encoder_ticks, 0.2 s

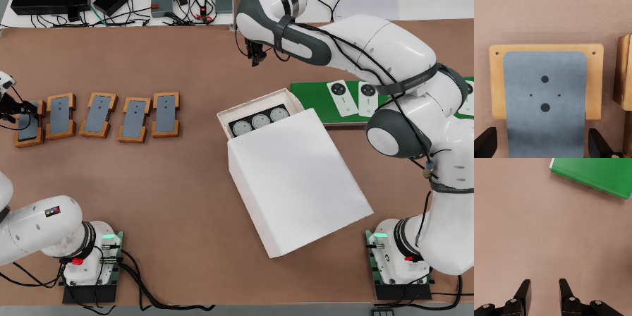R joints 40 41 -1 -60 3 101 107, 576 -42 260, -1 2 -100, -93 -37 1, 32. L joints 23 31 12 -116 -9 146 31, 481 881 31, -1 1 -100, 18 -98 -1, 89. Camera -76 3 1047, 35 2 -94, -1 -100 -2
2503,2519,2035,1371,2077,3198,3264,32,2313,2399,2181,726,1946,3713,2404,89

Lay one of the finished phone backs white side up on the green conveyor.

2504,2524,2034,1410,2072,3156,3262,32,2315,2402,2178,727,1943,3716,2407,89
